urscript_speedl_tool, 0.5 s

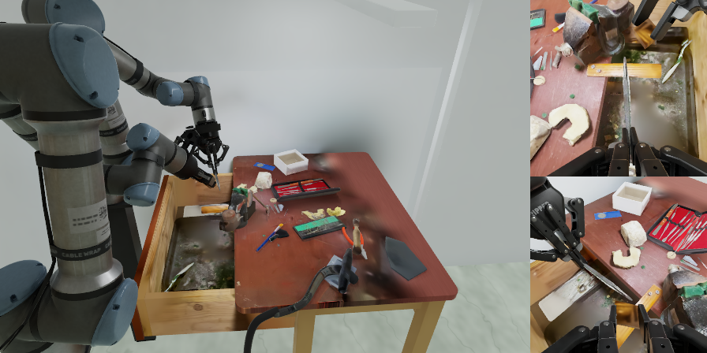R -171 629 983, 42 75 52, 79 -2 -61, 27. L -170 668 1112, 19 86 -47, -97 9 -23, 5. Camera 742, 0 53 85, 100 -1 0

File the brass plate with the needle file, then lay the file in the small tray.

speedl(in_tool([0.041, 0.028, -0.012, 0.08, -0.12, -0.12]), a=5) # right
rq_move(254) # right
speedl(in_tool([0.001, -0.001, 0.000, 0.00, 0.00, 0.00]), a=5) # left
rq_move(254) # left
